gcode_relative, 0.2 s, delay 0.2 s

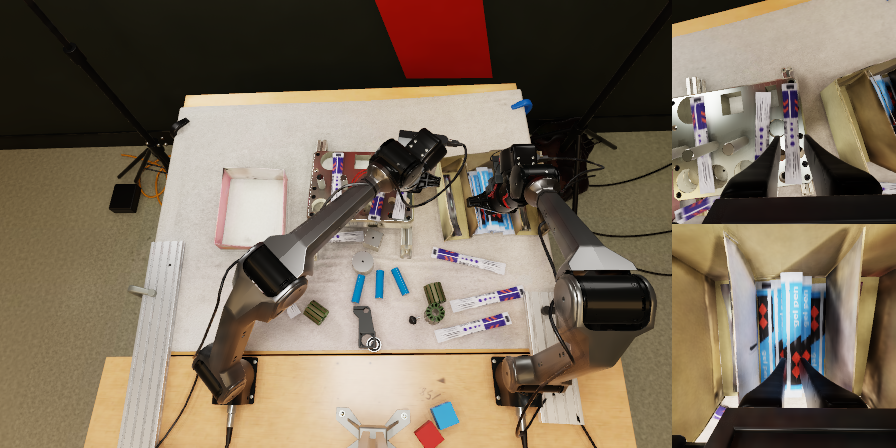R 369 -287 45, 23 1 -97, 4 -100 0, 16. L 406 -81 121, 40 -6 -91, -18 -98 -2, 28. Camera -38 -1 955, 38 8 -92, 0 -100 -8

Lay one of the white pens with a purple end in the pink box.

T1 G91 G1 X-0.9 Y-0.3 Z8.4 A0.0 B0.0 C0.0 S15.8
T2 G91 G1 X0.8 Y0.4 Z-11.5 A0.1 B0.0 C-0.1 S28.5
